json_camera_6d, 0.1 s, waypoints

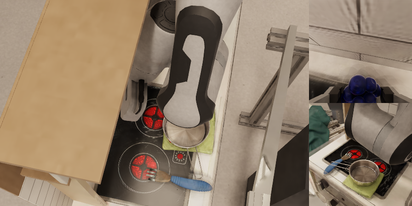R -67 -40 868, -35 36 87, 0 -92 38, 47. Camera 808, 0 -38 -92
{"arm": {"position": [-0.067, -0.040, 0.868], "rotation": [-0.938, -0.136, -0.318, 0.004, -0.924, 0.383], "gripper": 0.047}}

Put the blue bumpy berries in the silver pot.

{"arm": {"position": [-0.062, -0.044, 0.857], "rotation": [-0.939, -0.132, -0.318, 0.001, -0.924, 0.382], "gripper": 0.042}}
